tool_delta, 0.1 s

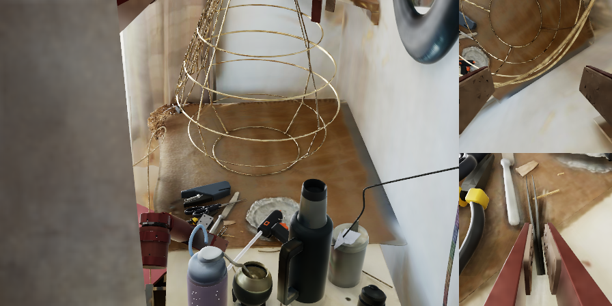R -43 1068 1184, 36 73 58, 84 1 -54, 8. L 232 680 1605, -2 100 -1, 52 2 86, 74. Camera 1084, 0 57 82, 100 0 0

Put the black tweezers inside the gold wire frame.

R499500500499499499492 L500500500
